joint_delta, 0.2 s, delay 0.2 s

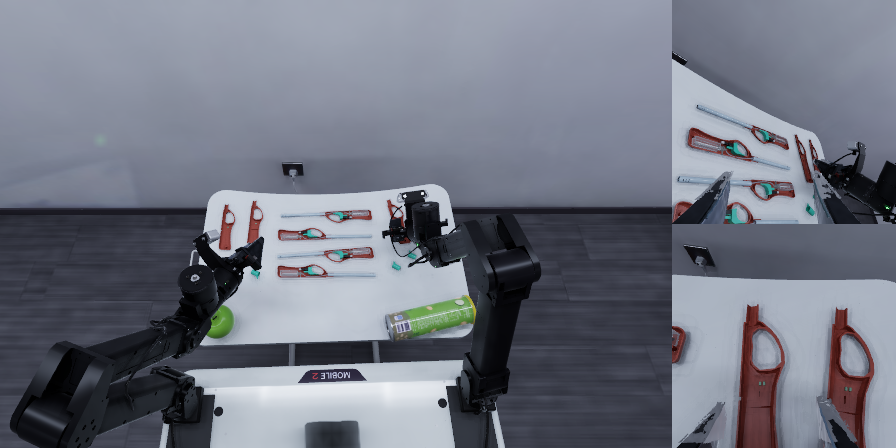R joints 12 114 46 27 3 2, 448 -222 53, 73 10 -68, 14 -99 0, 55. L joints -22 70 11 47 5 -48, 313 163 199, 86 -44 -25, -12 -65 76, 47. Camera -96 -13 996, 50 -1 -87, -4 -100 -1

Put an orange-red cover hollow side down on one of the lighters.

R502530539472490494499 L494526511527508477499
